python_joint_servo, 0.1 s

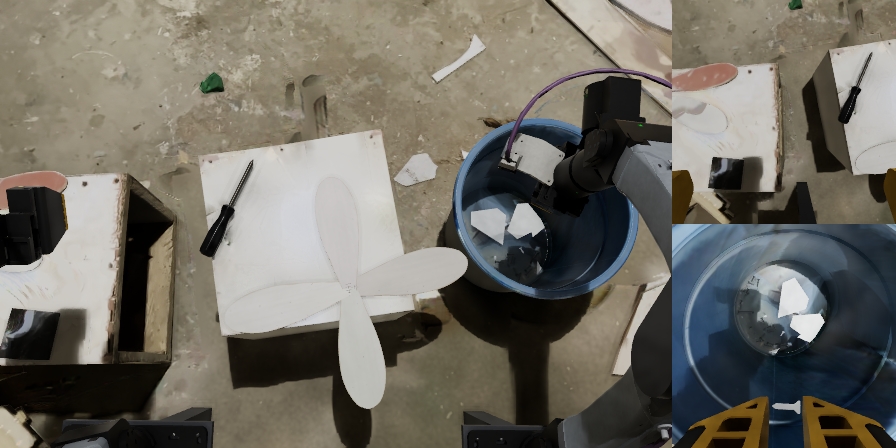R joints -7 116 76 -45 -4 -71, 383 -313 375, 10 7 -99, 90 -43 6, 13. L joints 13 77 98 -84 5 12, 271 330 671, 46 1 -89, 1 -100 0, 93. Camera 143 1 1174, 22 1 -97, 1 -100 0
right.servo_j([-0.118, 2.020, 1.332, -0.791, -0.077, -1.239])
right.gripper.move(0.013)
left.servo_j([0.233, 1.344, 1.709, -1.470, 0.095, 0.202])
left.gripper.move(0.093)

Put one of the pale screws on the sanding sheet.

right.servo_j([0.108, 1.852, 1.208, -0.789, -0.014, -1.054])
right.gripper.move(0.008)
